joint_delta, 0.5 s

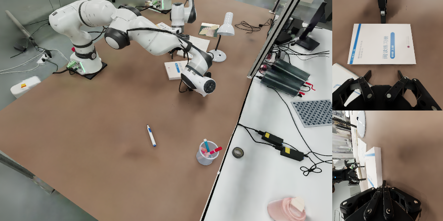R joints -4 70 15 -58 26 94 -42, 614 -298 13, -49 59 -64, 40 -50 -77, 0. L joints -54 54 -2 -88 14 164 -15, 462 -125 15, 26 -32 -91, -77 -63 0, 88. Camera 861 -1163 862, -24 54 -80, 88 47 6

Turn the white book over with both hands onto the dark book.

R501482505468502515498501 L487523514529499501491501
